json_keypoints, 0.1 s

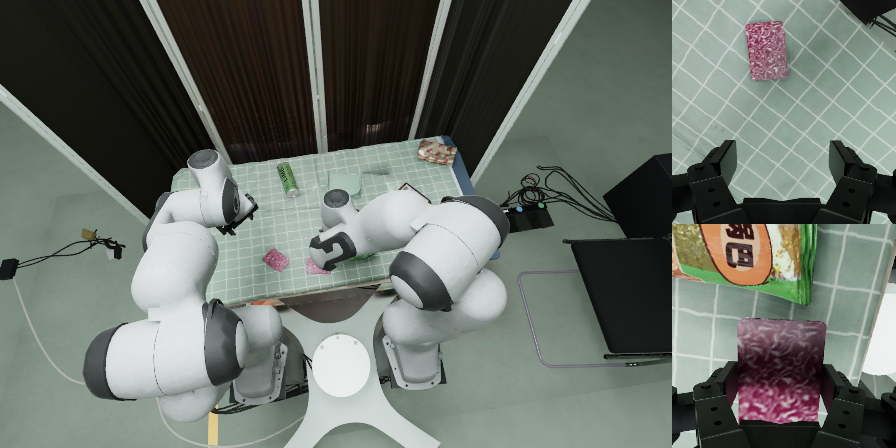R 300 -30 93, -3 2 -100, -98 -20 2, 55. L 356 266 233, -1 0 -100, -69 73 0, 64. Camera -164 -11 1188, 46 -2 -89, -8 -100 -2
{"right": {"points": [303.5, -32.0, 212.9, 337.0, -22.2, 92.1, 263.7, -37.2, 93.8]}, "left": {"points": [356.5, 266.1, 353.3, 326.9, 296.4, 233.4, 384.6, 235.2, 233.2]}}

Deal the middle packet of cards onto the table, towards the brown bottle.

{"right": {"points": [307.1, -117.5, 216.8, 321.9, -108.8, 96.7, 291.6, -126.4, 96.8]}, "left": {"points": [356.6, 266.2, 353.3, 326.9, 296.5, 233.4, 384.7, 235.3, 233.1]}}
